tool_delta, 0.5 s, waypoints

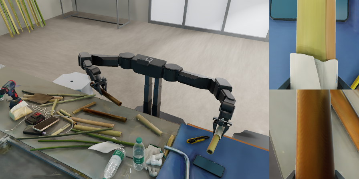R -229 931 1318, 38 83 -41, -74 0 -68, 36. L 477 924 890, -27 87 -42, -85 0 53, 40. Base. Camera 1059, 0 56 83, 100 0 0

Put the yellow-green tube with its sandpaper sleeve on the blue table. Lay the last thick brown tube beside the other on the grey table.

R533473548518501474480 L504430510510501482477 B500500500
